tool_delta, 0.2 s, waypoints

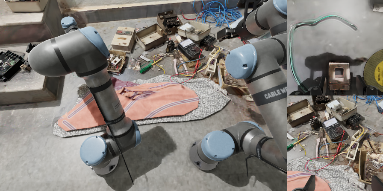R 345 501 549, -1 85 52, 100 0 2, 87. L -414 892 788, -1 100 1, 2 -1 100, 52. Camera 942, -2 87 50, 100 2 0

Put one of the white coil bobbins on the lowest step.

R500500500500500500501 L499498529500500500501
